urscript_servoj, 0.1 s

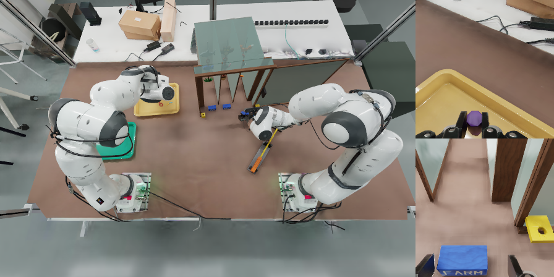R joints 26 23 8 -135 -133 148 154, 492 -244 31, 72 6 -69, 11 -99 2, 80. L joints -44 27 26 -119 72 148 -126, 654 406 125, 59 49 -64, 65 -76 2, 17. Camera -33 28 1051, 32 1 -95, -1 -100 -2
servoj([0.4541, 0.4019, 0.1334, -2.3514, -2.3282, 2.5837, 2.6943]) # right
rq_move(16) # right
servoj([-0.7596, 0.4734, 0.4555, -2.0752, 1.2489, 2.5872, -2.1997]) # left
rq_move(203) # left

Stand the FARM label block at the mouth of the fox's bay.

servoj([0.4531, 0.4533, 0.1412, -2.3037, -2.2954, 2.5904, 2.6740]) # right
rq_move(18) # right
rq_move(255) # left
